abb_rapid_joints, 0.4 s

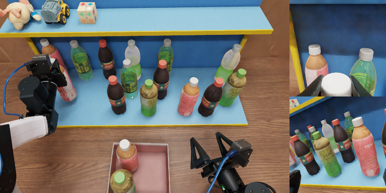R joints 1 0 1 -1 -18 19, 235 -197 206, 95 31 0, 30 -90 -32, 93. L joints 6 106 51 55 0 0, 525 308 234, 99 11 2, 11 -99 0, 29. Camera 24 -21 741, 56 0 -83, -2 -100 -1
T_ROB_R: MoveAbsJ [0.6,0.0,1.0,-1.4,-17.8,19.5], vmax, fine, tool0;
T_ROB_R: g_MoveTo 93.2;
T_ROB_L: MoveAbsJ [6.2,105.7,51.5,55.4,0.4,0.3], vmax, fine, tool0;
T_ROB_L: g_MoveTo 28.8;

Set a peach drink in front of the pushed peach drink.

T_ROB_L: MoveAbsJ [12.2,118.2,69.3,53.9,-0.1,0.4], vmax, fine, tool0;
T_ROB_L: g_MoveTo 0.0;
